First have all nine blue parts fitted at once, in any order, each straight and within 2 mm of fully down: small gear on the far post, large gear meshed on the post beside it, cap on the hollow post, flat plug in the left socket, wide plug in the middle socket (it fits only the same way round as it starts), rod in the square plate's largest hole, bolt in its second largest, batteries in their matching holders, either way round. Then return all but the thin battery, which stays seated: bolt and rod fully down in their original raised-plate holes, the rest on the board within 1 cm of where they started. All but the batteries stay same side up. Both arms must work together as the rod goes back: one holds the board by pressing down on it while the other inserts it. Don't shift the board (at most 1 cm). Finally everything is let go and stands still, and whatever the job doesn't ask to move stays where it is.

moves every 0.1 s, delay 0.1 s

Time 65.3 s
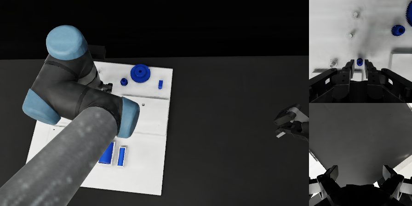C570 R569637279502600501578499437085 L457703329500600499600500491022

L500504499
L500503499
L500504499
L500504500
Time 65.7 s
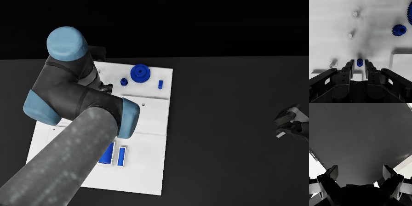C570 R569637279502600501578499437085 L457704329500600499600500491022

L500504500
L500504500
L500504500
L500504499
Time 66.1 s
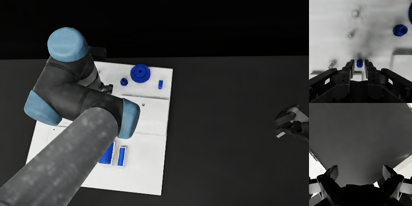C570 R569637279502600501578499437085 L457706329500600499600500491022

L500504499
L500503499
hold
L500500499
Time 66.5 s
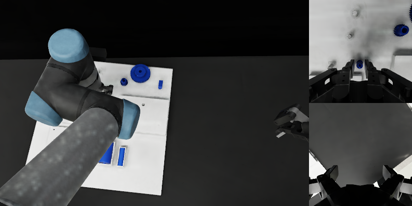C570 R569637279502600501578499437085 L457706329500600499600500491022

L500500499500500500478
L500499500500500500478
L500499500501500500479
L500499500501500500489
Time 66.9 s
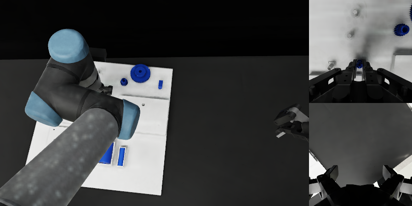C570 R569637279502600501578499437085 L457706329500600499600500491012

L500499500500500500488
L500499500500500500488
hold
hold
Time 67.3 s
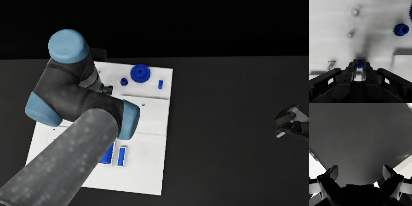C570 R569637279502600501578499437085 L457706329500600500600500491012

hold
L500484500
L500469500
L500473501
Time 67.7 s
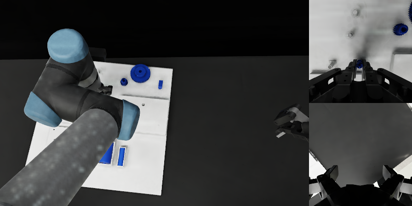C570 R569637279502600501578499437085 L456702329500600500600500491012

L501488501
hold
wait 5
L484501502
L455505502
